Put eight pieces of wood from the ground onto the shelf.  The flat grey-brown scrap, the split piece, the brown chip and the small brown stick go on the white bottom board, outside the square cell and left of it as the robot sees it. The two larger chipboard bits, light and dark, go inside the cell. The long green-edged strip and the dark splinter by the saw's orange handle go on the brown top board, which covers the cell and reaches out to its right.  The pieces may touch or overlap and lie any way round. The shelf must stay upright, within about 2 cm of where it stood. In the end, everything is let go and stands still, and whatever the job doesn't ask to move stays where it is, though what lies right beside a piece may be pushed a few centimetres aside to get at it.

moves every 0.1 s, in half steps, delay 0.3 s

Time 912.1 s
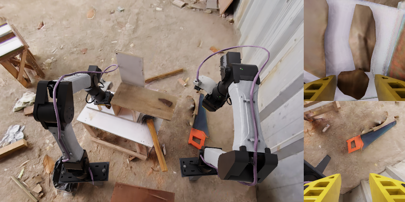C557 R557654348492597524563486577035 L441707376525596507596476483047

L493472489
L480450494
L467428499
L441418521502498502500
L419420533507496503500
L387444536505492505500
L366468534503488505500
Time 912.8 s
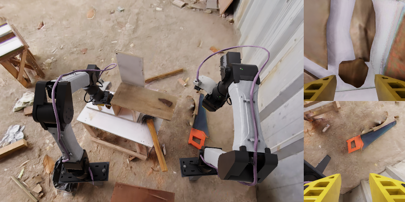C557 R557654348492597524563486577035 L437702376525597504596476485047

L348488536500486508500
L339506538498484509500
L336518527496482511500
L334522517499480513500
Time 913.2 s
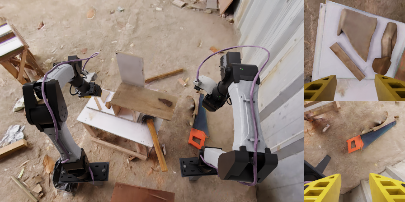C557 R557654348492597524563486577035 L417694383523597512597478495047

L335532494499478515500
L336540482499476515500
L347554457499474515500
L356562442500472516500
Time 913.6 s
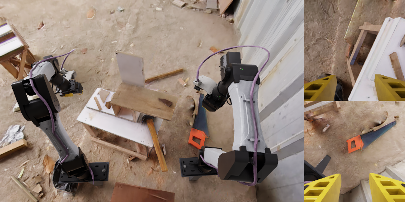C557 R557654348492597524563486577035 L391698386517598514598481510047

L377574417498470517495
L392582401495470515495
L404582391495470515500
L404574391498470517500
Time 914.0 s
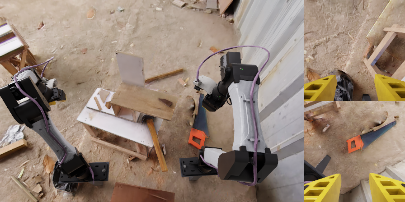C557 R557654348492597524563486577035 L370708375510598515595486528045

L404572391498470519500
L403570389496470519500
L403574387494472518500
L408582381492472512500
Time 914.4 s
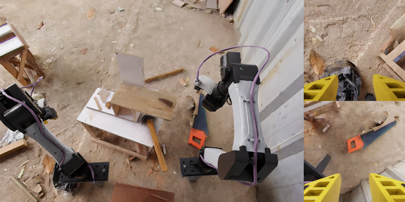C557 R557654348492597524563486577035 L359722354506599510588490547043

L413588376490472508500
L418588373489474507500
L420586372489476505495
L422584372489478505495
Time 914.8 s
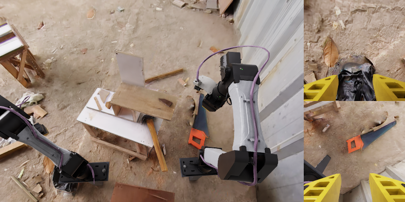C557 R557654348492597524563486577035 L347734334500600508577495564043

L416582373491482504500
L414578374491484504500
L414580372491486504500
L421582370492488502500
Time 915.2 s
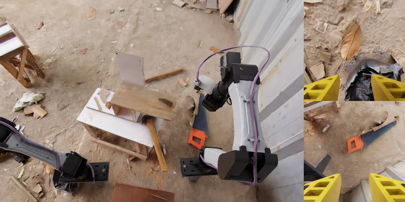C557 R557654348492597524563486577035 L338748313501600503565497576039

L434574382492494500500
L446566395494500499500
L462548424496504499500
L475536444497506497500
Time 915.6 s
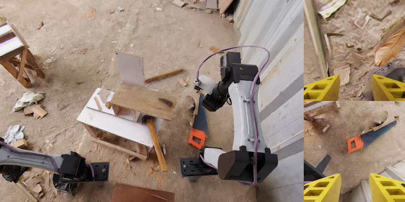C557 R557654348492597524563486577035 L325761293499600501555500583039

L491524469497506495500
L500516482497506495500
L508512490496506493500
L508512490496504493500
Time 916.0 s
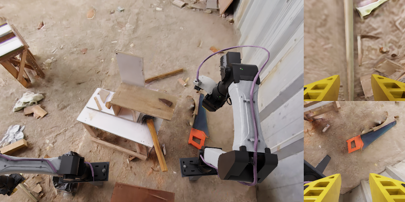C557 R557654348492597524563486577035 L318766283497600500555501584039

L508512490497504495500
L506512490497502495500
L506510492
L505506493
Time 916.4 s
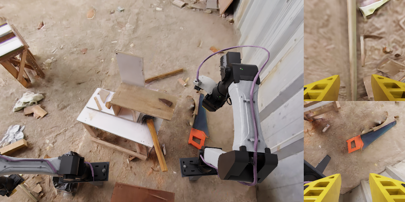C557 R557654348492597524563486577035 L318766283498600500556501583039

L503502495
hold
hold
hold
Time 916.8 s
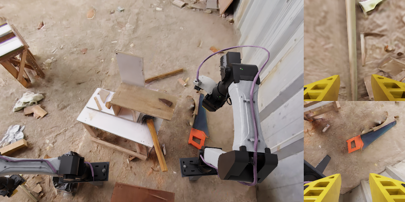C557 R557654348492597524563486577035 L319768282500600499557501582039

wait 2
L498516498
L495532497500502502500
L497548497
L500554498
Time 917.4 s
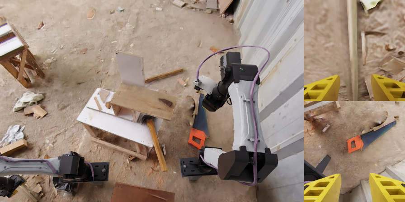C557 R557654348492597524563486577035 L319768282500600498557501582039

L498546500
L490534500
L486516501
L482506500499500506500
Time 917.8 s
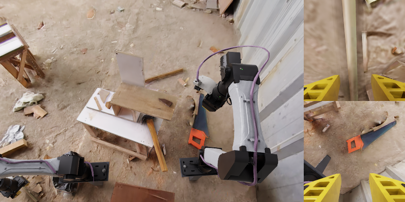C557 R557654348492597524563486577035 L321776282503600499557500582039

L485500499
L488500501
L494502501
L496502501
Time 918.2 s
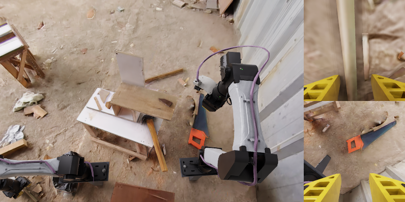C557 R557654348492597524563486577035 L320778282501600498557501582039

L496502501
L496502501
hold
hold
